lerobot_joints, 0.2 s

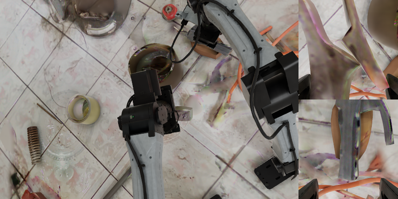R joints -10 122 116 -80 -3 -34, 423 -226 147, 8 4 -100, 42 -91 0, 66. L joints -27 94 88 -70 -2 -90, 313 15 189, 22 -8 -97, 87 -44 23, 81. Camera 118 -82 868, 34 17 -92, -53 -77 -34
{"right_j1.pos": -9.6, "right_j2.pos": 122.2, "right_j3.pos": 116.2, "right_j4.pos": -80.0, "right_j5.pos": -3.1, "right_j6.pos": -34.0, "right_grip.pos": 67, "left_j1.pos": -26.5, "left_j2.pos": 94.3, "left_j3.pos": 87.6, "left_j4.pos": -69.7, "left_j5.pos": -1.7, "left_j6.pos": -89.7, "left_grip.pos": 83}

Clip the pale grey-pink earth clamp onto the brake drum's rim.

{"right_j1.pos": -9.6, "right_j2.pos": 122.2, "right_j3.pos": 116.2, "right_j4.pos": -80.0, "right_j5.pos": -3.1, "right_j6.pos": -34.0, "right_grip.pos": 67, "left_j1.pos": -24.7, "left_j2.pos": 93.5, "left_j3.pos": 89.2, "left_j4.pos": -70.0, "left_j5.pos": 2.5, "left_j6.pos": -88.3, "left_grip.pos": 41}
